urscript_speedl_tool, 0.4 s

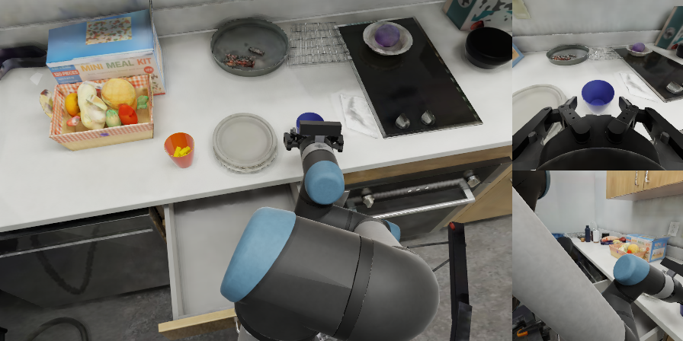R 145 806 596, 3 53 85, 100 0 -4, 85. Camera 891, 0 86 51, 100 0 0

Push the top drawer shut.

speedl(in_tool([-0.011, -0.014, -0.016, 0.01, -0.08, -0.02]), a=5)
rq_move(0)
